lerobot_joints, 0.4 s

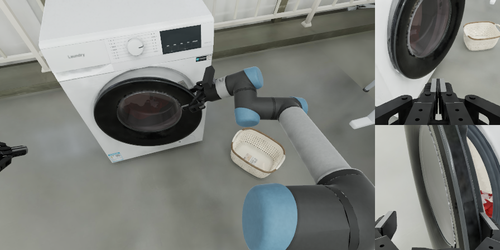R joints -198 -69 90 -126 -37 -71, 722 -136 613, 40 72 -57, 87 -49 -1, 85. L joints -158 -75 80 -99 -145 85, 590 418 707, 34 -74 -57, -91 -42 0, 1. Camera 155 31 1273, 55 -17 -82, -29 -96 0
{"right_j1.pos": -198.3, "right_j2.pos": -69.3, "right_j3.pos": 90.2, "right_j4.pos": -125.9, "right_j5.pos": -36.5, "right_j6.pos": -70.5, "right_grip.pos": 100, "left_j1.pos": -157.8, "left_j2.pos": -75.0, "left_j3.pos": 80.4, "left_j4.pos": -99.1, "left_j5.pos": -145.1, "left_j6.pos": 85.5, "left_grip.pos": 1}

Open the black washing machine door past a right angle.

{"right_j1.pos": -197.2, "right_j2.pos": -86.4, "right_j3.pos": 112.5, "right_j4.pos": -138.8, "right_j5.pos": -38.2, "right_j6.pos": -62.0, "right_grip.pos": 100, "left_j1.pos": -157.8, "left_j2.pos": -75.0, "left_j3.pos": 80.4, "left_j4.pos": -99.0, "left_j5.pos": -145.1, "left_j6.pos": 85.5, "left_grip.pos": 0}
